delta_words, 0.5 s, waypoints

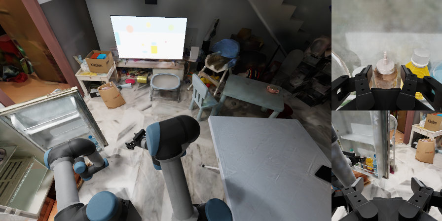R -227 895 564, -74 47 48, 55 0 84, 85. L -773 1208 651, -53 36 77, 82 -2 58, 51. Camera 1678, 2 72 69, 100 -3 0

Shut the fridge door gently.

R right 0 tipaway 0 open 1 L right 40 up 14 near 58 tipaway 0 close 1
